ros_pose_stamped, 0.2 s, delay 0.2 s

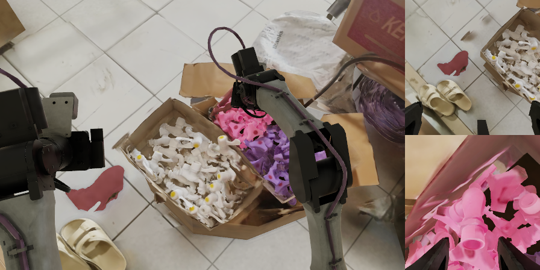R 525 -103 409, 39 -7 -92, -17 -98 1, 41. L 275 282 680, 50 2 -87, 3 -100 -1, 90. Camera 10 50 1299, 42 -2 -91, -2 -100 1
right_pose: {position: {x: 0.5248, y: -0.1026, z: 0.4091}, orientation: {x: 0.975, y: -0.085, z: 0.202, w: 0.021}}
right_gripper: {position: 0.0407}
left_pose: {position: {x: 0.2753, y: 0.2823, z: 0.6797}, orientation: {x: -0.966, y: -0.015, z: -0.258, w: 0.008}}
left_gripper: {position: 0.0896}

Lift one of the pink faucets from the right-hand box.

right_pose: {position: {x: 0.5300, y: -0.1018, z: 0.4017}, orientation: {x: 0.975, y: -0.082, z: 0.206, w: 0.019}}
right_gripper: {position: 0.0408}
